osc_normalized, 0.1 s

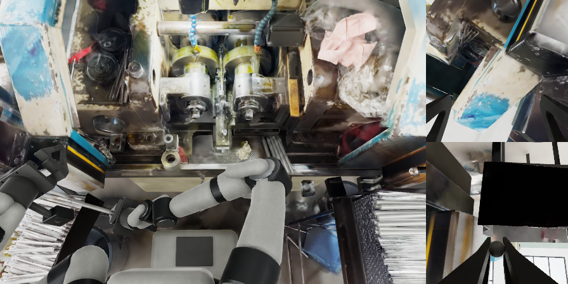R 202 209 131, 21 71 -67, -96 27 -2, 12. L 276 255 472, 77 1 -63, -35 84 -41, 89. Camera 104 -97 1080, 33 0 -94, 0 -100 0

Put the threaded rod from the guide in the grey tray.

[0.003, 0.092, -0.012, -0.010, 0.004, 0.007, 1.00, 0.000, 0.000, 0.000, 0.000, 0.000, 0.000, -0.99]
